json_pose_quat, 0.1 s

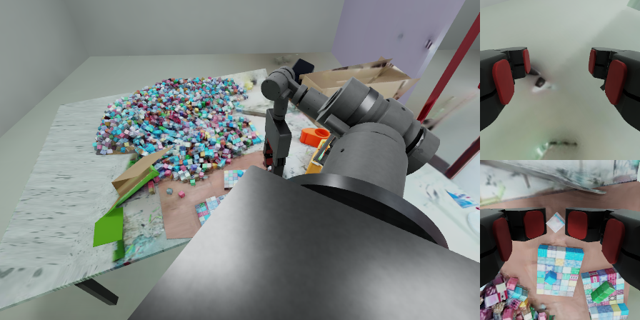R 350 -698 42, 0 1 -100, -66 75 1, 3. L 709 426 -12, 75 2 -67, 0 -100 -3, 106. Base. Head -59 46. Camera 106 -48 816, 37 -59 -71, -85 -53 -1
{"right": {"position": [0.350, -0.698, 0.042], "rotation": [0.001, -0.350, 0.937, 0.004], "gripper": 0.003}, "left": {"position": [0.709, 0.426, -0.012], "rotation": [0.015, -0.913, 0.006, -0.408], "gripper": 0.106}, "base": [0.000, 0.000, 0.000], "head": [-1.024, 0.798]}

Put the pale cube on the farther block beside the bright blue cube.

{"right": {"position": [0.350, -0.698, 0.050], "gripper": 0.000}, "head": [-1.022, 0.799]}
